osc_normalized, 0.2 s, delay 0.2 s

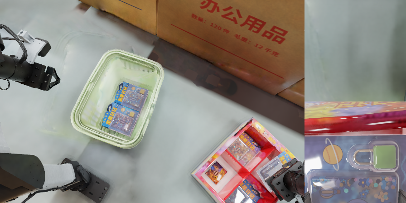R 331 -361 116, 19 0 -98, -88 44 -17, 67. L 229 421 237, 32 5 -94, 18 -98 1, 82. Camera 147 -5 783, 30 16 -94, 48 -87 0

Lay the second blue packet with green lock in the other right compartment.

[0.011, -0.009, -0.037, -0.024, 0.071, 0.016, -0.15, 0.000, 0.000, 0.000, 0.000, 0.000, 0.000, -0.68]
